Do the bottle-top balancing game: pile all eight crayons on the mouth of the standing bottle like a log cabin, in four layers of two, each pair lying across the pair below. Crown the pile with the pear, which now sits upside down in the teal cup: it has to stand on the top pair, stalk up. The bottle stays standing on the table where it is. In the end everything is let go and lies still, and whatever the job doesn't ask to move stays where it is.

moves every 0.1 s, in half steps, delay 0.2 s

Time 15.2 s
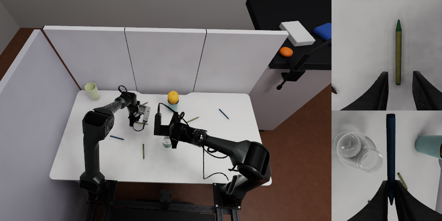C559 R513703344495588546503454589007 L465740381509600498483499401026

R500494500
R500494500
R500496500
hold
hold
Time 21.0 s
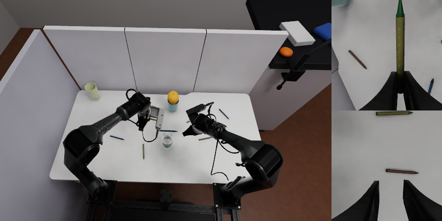C559 R549716349511594532593479530025 L484697361504597525481525405007

R528546503497552516500 L539444476520502491494
R526544503497552516500 L539450474518502491494
R526544503497552516500 L537456472516502491494
R524542501497552516500 L537462472516500491494
R524542501495552516500 L537466472514500493494
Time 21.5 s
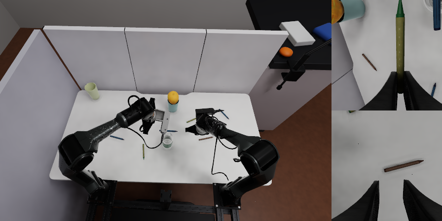C559 R555725349513596526599487496025 L491689355508594534481535408007

R522540501495552514500 L537472474514498495494
R520540501495552514500 L537478476514498495494
R520538499497552514500 L535480478514498493494
R518538499497554514500 L533484478514498493494
R516536499497554512500 L533488480514496495494
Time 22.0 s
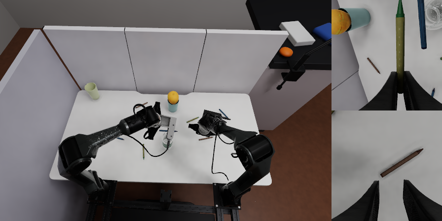C559 R559732350514597519593494463025 L497686348509591540481541411007

R514536497497554512500 L533488482514496493494
R512534499497554512500 L533492484514494493494
R510530502497554512500 L529498487512494493494
R510528502497554512500 L529500489514494491494
R506524504497552512500 L530500491513494489494
